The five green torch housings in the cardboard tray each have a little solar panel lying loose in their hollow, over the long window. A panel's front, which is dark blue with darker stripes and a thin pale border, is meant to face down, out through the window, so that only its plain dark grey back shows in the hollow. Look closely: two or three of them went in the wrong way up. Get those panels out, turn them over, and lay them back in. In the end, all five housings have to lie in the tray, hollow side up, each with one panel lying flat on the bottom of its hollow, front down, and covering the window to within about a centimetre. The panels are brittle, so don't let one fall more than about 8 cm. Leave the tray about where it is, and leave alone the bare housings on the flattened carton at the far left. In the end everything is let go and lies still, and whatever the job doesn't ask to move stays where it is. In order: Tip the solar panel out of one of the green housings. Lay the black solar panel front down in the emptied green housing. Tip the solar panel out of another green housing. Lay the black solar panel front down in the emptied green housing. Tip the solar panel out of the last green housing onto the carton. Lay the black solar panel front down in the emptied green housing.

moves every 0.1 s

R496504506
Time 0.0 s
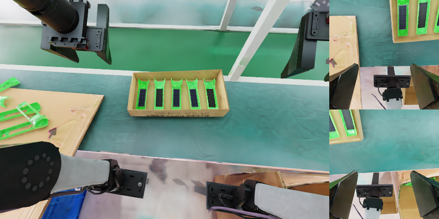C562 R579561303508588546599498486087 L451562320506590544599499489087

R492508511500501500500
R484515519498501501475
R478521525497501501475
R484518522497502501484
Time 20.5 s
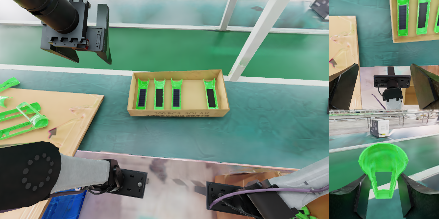C562 R690598333548468582587501450043 L451562320506590544599499489087

R501507501
hold
R500497500
R500497500
R500498500
R500498500
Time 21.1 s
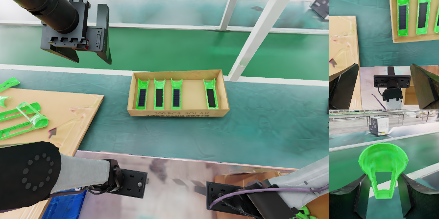C562 R690600333548469582586502449043 L451562320506590544599499489087

hold
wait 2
R501491503500500499490
R503484505500500497490
R497481506499501498490
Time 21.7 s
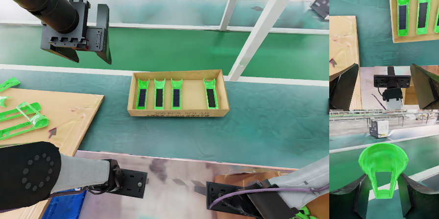C562 R691597334548467581586500450043 L451562320506590544599499489087

R491483506496501500490
R476489503491501504490
R463487499487502505490
R470480496490502502490
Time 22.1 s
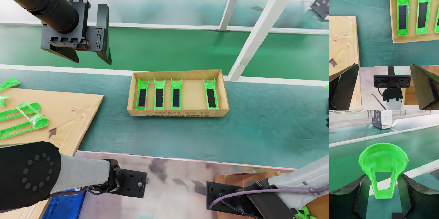C562 R683599336549477584587503450043 L451562320506590544599499489087

R470477495490502501490
R467486493488503503490
R459499490484503507490
R455497492484502507490
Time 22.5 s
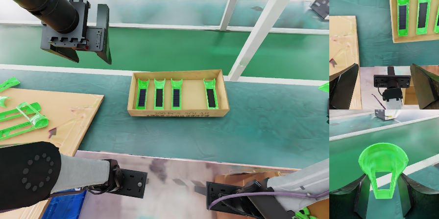C562 R674597335550486585586503450043 L451562320506590544599499489087

R454495492484501506490
R454497490484501506490
R467500490487501505490
R466502489486501505490
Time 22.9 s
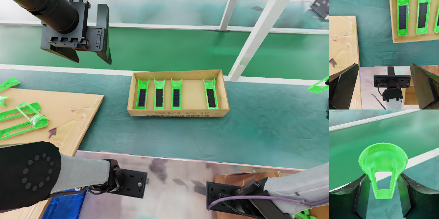C562 R659594335550501587587502450043 L451562320506590544599499489087

R462505488485500506490
R453505486484499507490
R462500489487499504490
R462498487487499504490
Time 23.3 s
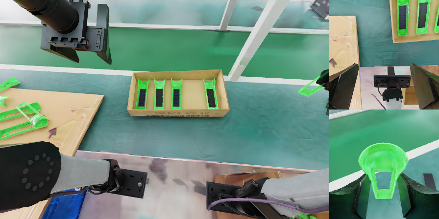C562 R648593335548513587587502451043 L451562320506590544599499489087

R460502485486499506490
R452505483484497507490
R462503486487497505490
R462503485487497505490
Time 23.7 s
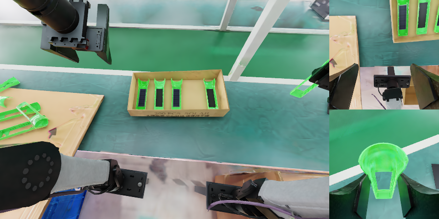C562 R637591334545524586588503453043 L451562320506590544599499489087

R459506483486497506490
R452504482484496506490
R447499482484495506490
R448499481484495506490
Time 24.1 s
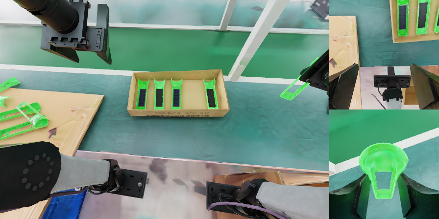C562 R624591332539536585590503457043 L451562320506590544599499489087

R451500480484495506490
R453497480484494505490
R454491481485494504490
R453486482486494504490
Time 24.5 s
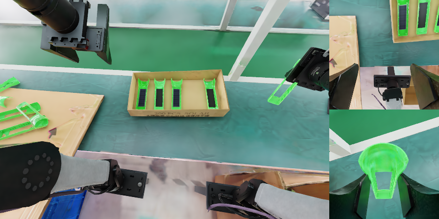C562 R609590330531550581593504462043 L451562320506590544599499489087

R452486482486493503490
R452488481485493504490
R453490480485494504490
R453491481485494504490
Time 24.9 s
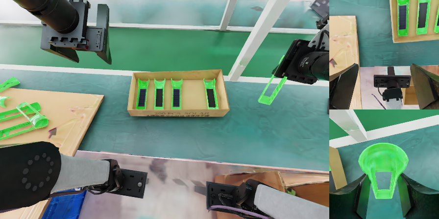C562 R594587330522560577596502471043 L451562320506590544599499489087

R452492481485495505490
R453492482485495505490
R454495484484496505490
R455501486483496504490
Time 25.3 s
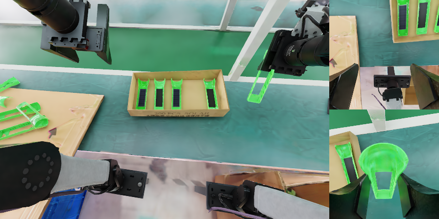C562 R579581330514568572598502479043 L451562320506590544599499489087

R456508487481496504490
R457514489480496504490
R459514490480496504490
R459512492481496503490
